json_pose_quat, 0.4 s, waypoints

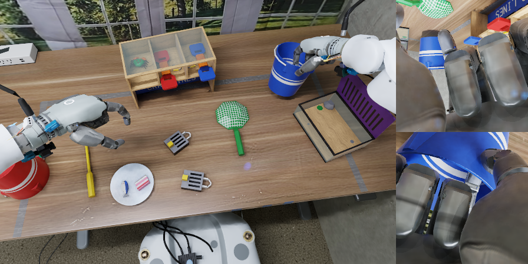R 642 -374 161, -1 6 -100, -94 34 3, 1, tips -48 -156 228, -47 -163 228, -23 -143 136, -2 -144 133, 17 -150 125. L 470 144 226, -6 -39 -92, 96 -28 6, 40, tips -80 139 220, -80 188 221, -45 148 126, -24 151 123, -4 157 116. Camera 158 3 772, 46 -6 -89, -15 -99 -1
{"right": {"position": [0.642, -0.374, 0.161], "rotation": [0.014, -0.576, 0.817, 0.028], "gripper": 0.001, "thumb": [-0.048, -0.156, 0.228], "index": [-0.047, -0.163, 0.228], "middle": [-0.023, -0.143, 0.136], "ring": [-0.002, -0.144, 0.133], "little": [0.017, -0.150, 0.125]}, "left": {"position": [0.470, 0.144, 0.226], "rotation": [0.143, 0.789, 0.581, -0.141], "gripper": 0.040, "thumb": [-0.080, 0.139, 0.220], "index": [-0.080, 0.188, 0.221], "middle": [-0.045, 0.148, 0.126], "ring": [-0.024, 0.151, 0.123], "little": [-0.004, 0.157, 0.116]}}

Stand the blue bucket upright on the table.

{"right": {"position": [0.656, -0.397, 0.134], "rotation": [0.000, -0.565, 0.825, 0.001], "gripper": 0.000}, "left": {"position": [0.468, 0.103, 0.202], "rotation": [0.073, 0.858, 0.503, -0.068], "gripper": 0.046, "thumb": [-0.080, 0.138, 0.220], "index": [-0.082, 0.190, 0.222]}}
